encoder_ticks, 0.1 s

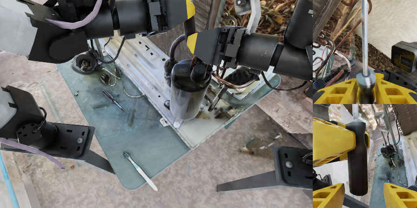R joints 48 69 14 41 -16 32, 193 -21 446, 41 88 -22, 68 -46 -58, 42. L joints -45 73 24 37 20 -43, 228 8 482, 42 -89 -19, -57 -42 71, 18. Camera -89 7 722, 44 12 -89, 13 -99 -7
2594,2835,2209,2519,1863,2415,42,1541,2874,2321,2470,2276,1564,18

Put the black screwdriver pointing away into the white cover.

2601,2864,2240,2537,1873,2419,42,1541,2874,2321,2470,2276,1564,0
